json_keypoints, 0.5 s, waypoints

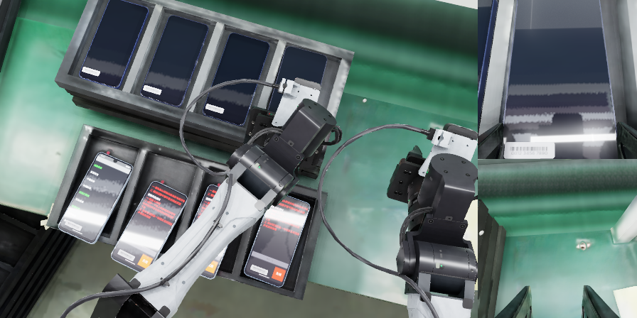R 307 -331 254, 70 -30 -65, -40 -92 0, 35. L 407 -137 180, 60 -21 -77, -36 -93 -3, 77. Camera 115 -22 1134, 24 -3 -97, -11 -99 0
{"right": {"points": [223.1, -295.5, 331.6, 318.1, -306.0, 253.9, 296.2, -356.8, 253.8]}, "left": {"points": [335.3, -110.9, 272.1, 389.8, -181.7, 178.5, 425.0, -91.6, 181.0]}}

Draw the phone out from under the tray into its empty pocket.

{"right": {"points": [223.3, -295.2, 331.6, 318.3, -305.7, 253.9, 296.1, -357.1, 253.8]}, "left": {"points": [334.5, -111.4, 273.9, 395.8, -165.0, 181.4, 417.3, -112.9, 182.6]}}
